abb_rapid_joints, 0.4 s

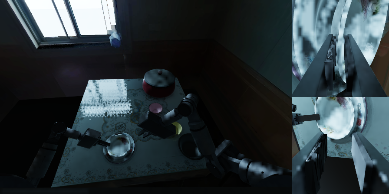R joints 130 -95 -109 -92 28 108 59, 400 15 243, 9 57 -82, -12 -81 -58, 23. L joints 77 86 -95 -93 -48 94 -20, 427 244 61, -3 -80 -60, 0 -60 80, 8. Torso joints 108. Base. Camera 59 0 864, 71 -1 -70, 0 -100 0
T_ROB_R: MoveAbsJ [130.1,-95.5,-108.9,-92.1,27.9,107.6,59.2], vmax, fine, tool0;
T_ROB_R: g_MoveTo 22.5;
T_ROB_L: MoveAbsJ [77.3,86.5,-94.7,-93.0,-47.7,93.7,-20.3], vmax, fine, tool0;
T_ROB_L: g_MoveTo 7.6;
Set_torso [107.6];
Set_base [0.0,0.0,0.0];

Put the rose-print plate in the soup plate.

T_ROB_R: g_MoveTo 21.9;
T_ROB_L: MoveAbsJ [77.5,86.6,-94.9,-91.3,-47.5,92.6,-18.8], vmax, fine, tool0;
T_ROB_L: g_MoveTo 20.6;
Set_base [0.0,0.1,0.0];
